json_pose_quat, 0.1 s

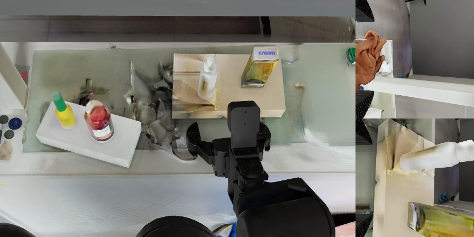R 359 -338 16, 77 6 -64, 7 -100 -1, 105. L 260 222 164, 95 -15 -27, -15 -99 1, 105. Camera 5 -214 857, 40 -4 -92, -2 -100 3
{"right": {"position": [0.359, -0.338, 0.016], "rotation": [0.018, -0.905, -0.030, -0.423], "gripper": 0.105}, "left": {"position": [0.260, 0.222, 0.164], "rotation": [0.049, 0.795, -0.056, 0.602], "gripper": 0.105}}

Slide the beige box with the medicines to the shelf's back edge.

{"right": {"position": [0.351, -0.367, 0.016], "rotation": [0.025, -0.905, -0.050, -0.422]}}
